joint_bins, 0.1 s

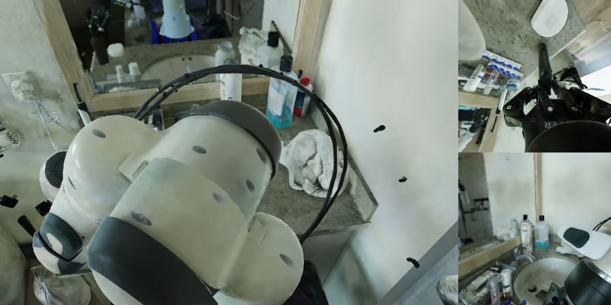R joints 25 -16 27 -164 6 184 6, 332 363 147, 44 37 -82, -64 76 0, 31. Camera -218 20 867, 67 -10 -74, -15 -99 0

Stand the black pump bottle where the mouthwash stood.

128 128 128 128 128 128 128 17
